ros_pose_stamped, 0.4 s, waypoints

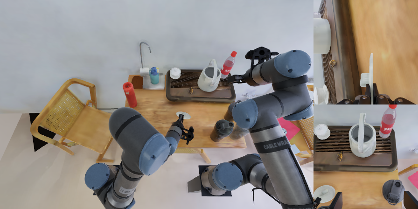R 378 -362 424, 47 0 -88, -1 -100 0, 88. L 355 -133 82, 75 -32 -57, -55 17 -82, 6. Camera -85 1 1039, 49 3 -87, 1 -100 -3
right_pose: {position: {x: 0.3779, y: -0.3617, z: 0.4240}, orientation: {x: -0.971, y: 0.005, z: -0.240, w: 0.000}}
right_gripper: {position: 0.0876}
left_pose: {position: {x: 0.3549, y: -0.1330, z: 0.0822}, orientation: {x: -0.508, y: 0.726, z: -0.394, w: 0.244}}
left_gripper: {position: 0.0061}

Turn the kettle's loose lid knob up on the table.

right_pose: {position: {x: 0.3780, y: -0.3617, z: 0.4241}, orientation: {x: -0.971, y: 0.005, z: -0.240, w: 0.000}}
left_pose: {position: {x: 0.3461, y: -0.1298, z: 0.0456}, orientation: {x: -0.488, y: 0.740, z: -0.387, w: 0.253}}
left_gripper: {position: 0.0218}
